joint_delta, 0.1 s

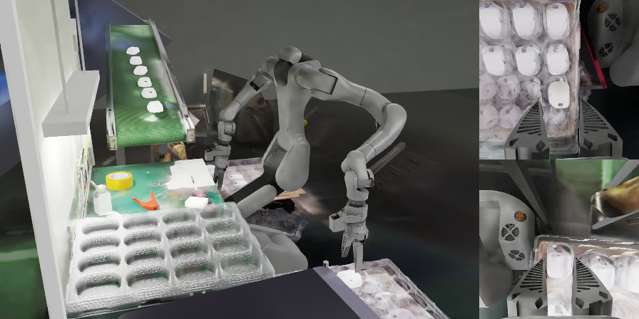R joints -141 -70 13 -109 81 -41 -17, 202 -453 74, 17 0 -99, 0 -100 0, 70. L joints 154 26 -42 -122 -1 60 -48, -10 541 131, -1 0 -100, -10 -99 0, 94. Camera 883 1744 1064, -33 -88 -34, -94 35 0

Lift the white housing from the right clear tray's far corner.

R503500498502498502502499 L500500500500500500500502
